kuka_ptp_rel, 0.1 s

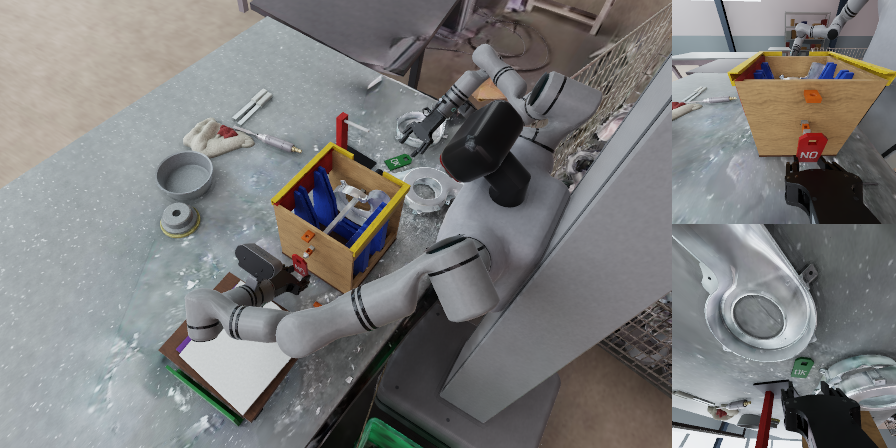R joints 12 91 -60 -52 -106 -93 255, 328 -343 63, 34 59 -73, -90 43 -7, 57. L joints -38 -83 97 25 77 98 -63, 333 221 107, -4 -76 -64, -100 5 0, 41. Camera -27 595 1090, 31 -46 -83, -83 -56 0

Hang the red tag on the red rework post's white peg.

R: PTP_REL {A1 0.96, A2 -0.50, A3 -0.20, A4 0.34, A5 0.42, A6 -0.68, A7 -1.98}
R: GRIP(57.7)
L: PTP_REL {A1 -0.19, A2 1.58, A3 -0.56, A4 1.18, A5 -0.77, A6 1.61, A7 -1.25}
L: GRIP(0.0)
